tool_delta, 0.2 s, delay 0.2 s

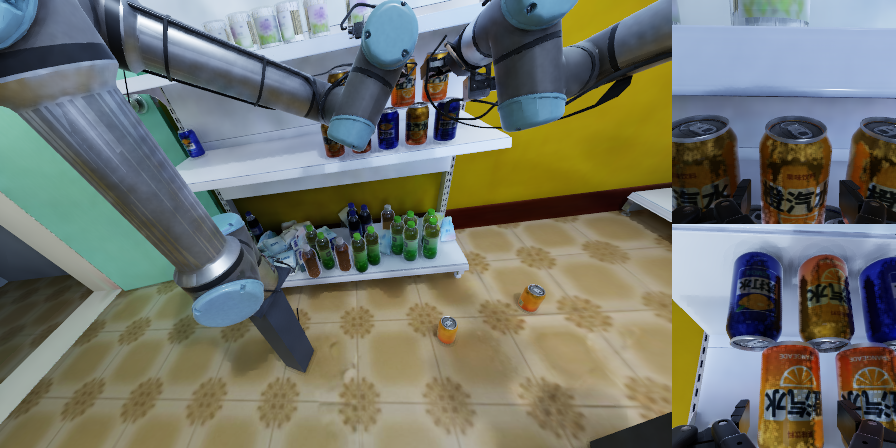R 254 97 672, -1 35 94, -100 0 -1, 73. L 81 95 693, 2 31 95, 100 0 -2, 74. Camera 997, -11 61 79, 99 17 0

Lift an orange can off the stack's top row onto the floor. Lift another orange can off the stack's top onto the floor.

R497502526504500501499 L502501519500500500499
